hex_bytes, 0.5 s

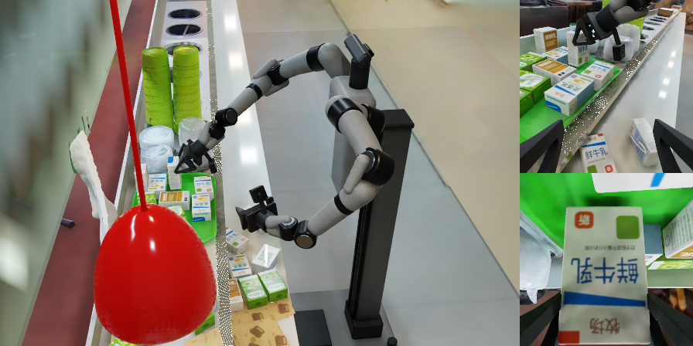R -294 1107 1662, -75 66 -7, 9 0 -100, 60. L -36 1067 1382, -51 12 85, 85 -11 52, 73. Camera 1324, 0 56 83, 100 0 0

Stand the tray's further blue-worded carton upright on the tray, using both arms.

7FC8107FA7FB8097F2C917B481673F84775D7F22EF
